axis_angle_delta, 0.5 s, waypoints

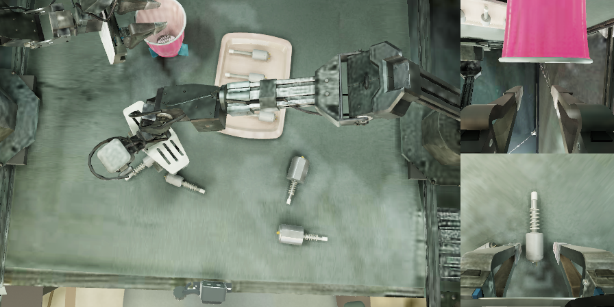R -64 133 13, -23 26 -94, 76 65 0, 40. L 172 115 155, 32 -90 -31, 94 34 0, 34. Camera -225 -29 930, 19 0 -98, 4 -100 0

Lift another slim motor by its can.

right position: -0.2 -0.4 2.1; rotation: -0.84 0.23 0.50 0.6; gripper: 0.8
left position: 0.0 0.0 0.0; rotation: -0.12 0.99 0.11 0.1; gripper: 3.4
